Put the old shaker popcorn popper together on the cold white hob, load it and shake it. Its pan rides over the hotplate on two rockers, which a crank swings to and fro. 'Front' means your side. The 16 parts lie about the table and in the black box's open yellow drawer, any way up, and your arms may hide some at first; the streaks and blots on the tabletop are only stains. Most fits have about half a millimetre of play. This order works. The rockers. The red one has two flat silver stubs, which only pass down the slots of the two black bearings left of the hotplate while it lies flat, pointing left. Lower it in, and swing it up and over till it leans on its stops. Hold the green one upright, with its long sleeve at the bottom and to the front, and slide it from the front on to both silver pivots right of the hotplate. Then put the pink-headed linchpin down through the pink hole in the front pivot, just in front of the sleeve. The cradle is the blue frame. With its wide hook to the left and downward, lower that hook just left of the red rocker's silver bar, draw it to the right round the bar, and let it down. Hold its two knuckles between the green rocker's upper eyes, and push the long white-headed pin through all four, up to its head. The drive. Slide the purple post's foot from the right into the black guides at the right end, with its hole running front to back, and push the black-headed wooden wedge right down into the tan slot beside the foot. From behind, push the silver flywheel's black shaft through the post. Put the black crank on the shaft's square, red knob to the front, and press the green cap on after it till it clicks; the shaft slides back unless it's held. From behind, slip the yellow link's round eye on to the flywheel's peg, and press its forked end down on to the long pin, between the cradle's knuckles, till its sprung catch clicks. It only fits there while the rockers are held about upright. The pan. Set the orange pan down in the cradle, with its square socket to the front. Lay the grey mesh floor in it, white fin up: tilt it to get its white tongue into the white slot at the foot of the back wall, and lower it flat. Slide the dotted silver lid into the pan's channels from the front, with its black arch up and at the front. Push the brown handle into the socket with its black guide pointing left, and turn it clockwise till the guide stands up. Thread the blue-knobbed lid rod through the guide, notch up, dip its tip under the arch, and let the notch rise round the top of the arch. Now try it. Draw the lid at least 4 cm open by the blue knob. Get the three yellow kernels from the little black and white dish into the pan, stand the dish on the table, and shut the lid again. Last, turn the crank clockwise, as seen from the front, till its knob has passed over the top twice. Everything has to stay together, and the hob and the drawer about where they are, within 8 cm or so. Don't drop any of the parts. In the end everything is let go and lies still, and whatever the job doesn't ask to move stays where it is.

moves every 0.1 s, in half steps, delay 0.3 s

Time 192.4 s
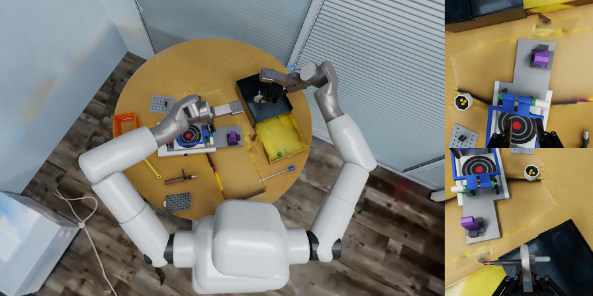C573 R542752382443582511509493599010e608705300 L492756353517596523527518405033e424669285

R443544488495488510491 Le508488497
R447544486495490510491 Le508486495
R451548487497490510491 L496498502
R457552489497492508491
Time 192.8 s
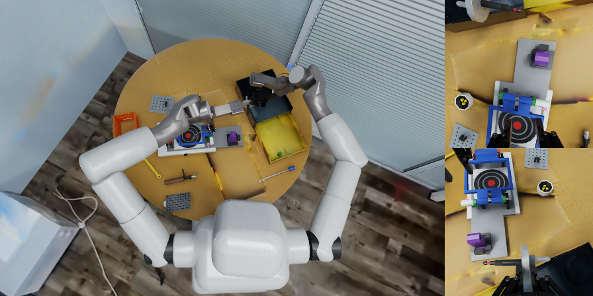C573 R532757380438578504502496600010e603706303 L492756353517596523526518405033e424669285

R461552489496494506491
R472530494498496504491
R480526497500496504491e484502505
R484526497e484502505
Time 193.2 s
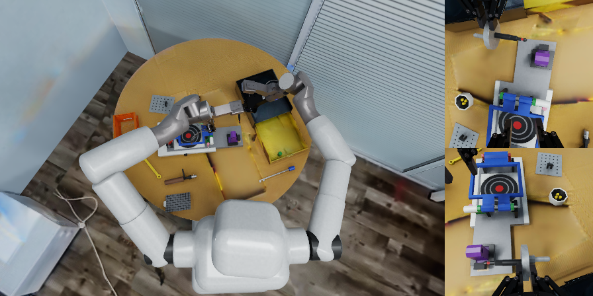C573 R521769377433574497495499600010e597713305 L492756353517596523527518405033e425667285

R490530497500496500491
R488522497
R488518497500498502491
R490514499
